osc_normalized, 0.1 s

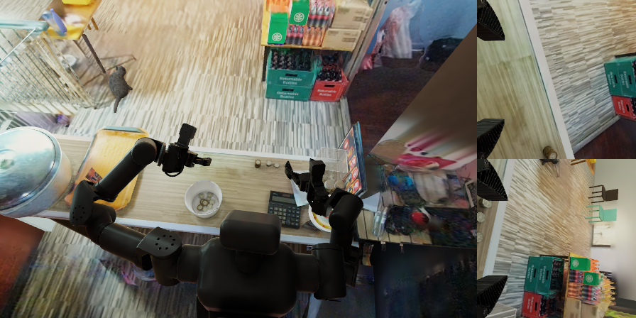R 467 -198 195, 89 19 -41, 21 -98 0, 91. L 461 232 191, 53 -23 -82, -34 -94 3, 93. Camera -113 21 1192, 50 3 -87, 8 -100 0

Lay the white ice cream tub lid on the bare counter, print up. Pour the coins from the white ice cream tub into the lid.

[-0.033, -0.006, 0.002, -0.006, 0.075, 0.014, -0.51, -0.043, 0.007, -0.024, -0.018, 0.006, -0.094, -0.56]
